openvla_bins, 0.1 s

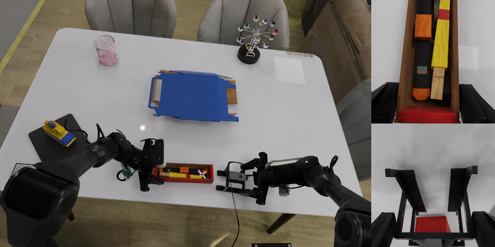R 189 182 806, -65 27 72, -20 84 -50, 69. L -84 156 812, 50 44 74, 0 86 -51, 54. Camera 814, 9 -51 -86

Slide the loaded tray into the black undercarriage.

128 128 128 128 128 128 185 132 130 127 129 126 125 142
